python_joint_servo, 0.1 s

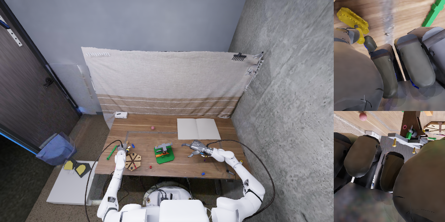R joints -22 -69 -52 -88 -24 49 -17, 494 -122 197, -6 72 -69, -79 -46 -41, 93, tips -25 -114 238, -29 -220 238, 4 -138 136, 28 -137 128, 36 -151 114. L joints 54 42 8 -94 55 19 -35, 578 442 40, 0 2 -100, 83 55 1, 8, tips -49 159 216, -48 174 218, -24 140 124, -1 144 121, 16 150 113. Camera -42 73 1317, 67 -2 -74, -2 -100 1
right.servo_j([-0.390, -1.205, -0.910, -1.534, -0.411, 0.850, -0.295])
right.gripper.move(0.093)
right.move_thumb(-0.025, -0.114, 0.238)
right.move_index(-0.029, -0.220, 0.238)
right.move_middle(0.004, -0.138, 0.136)
right.move_ring(0.028, -0.137, 0.128)
right.move_little(0.036, -0.151, 0.114)
left.servo_j([0.935, 0.726, 0.137, -1.632, 0.959, 0.340, -0.606])
left.gripper.move(0.008)
left.move_thumb(-0.049, 0.159, 0.216)
left.move_index(-0.048, 0.174, 0.218)
left.move_middle(-0.024, 0.140, 0.124)
left.move_ring(-0.001, 0.144, 0.121)
left.move_little(0.016, 0.150, 0.113)

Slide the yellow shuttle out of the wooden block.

right.gripper.move(0.094)
right.move_thumb(-0.025, -0.115, 0.238)
right.move_index(-0.028, -0.220, 0.239)
left.servo_j([0.935, 0.725, 0.137, -1.632, 0.962, 0.340, -0.606])
left.gripper.move(0.031)
left.move_thumb(-0.050, 0.157, 0.217)
left.move_index(-0.049, 0.175, 0.218)
